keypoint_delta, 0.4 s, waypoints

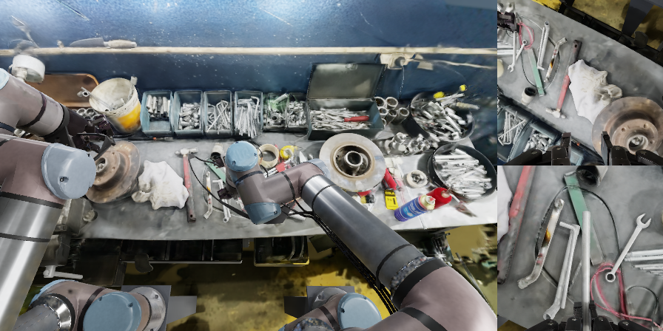R -26 836 309, -6 100 4, 91 4 41, 9. L -365 577 349, 11 96 24, -86 22 -46, 36. Camera 973, 2 89 45, 100 -2 0

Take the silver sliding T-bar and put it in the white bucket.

R444461566475493498439493509 L503557563588490431538492468
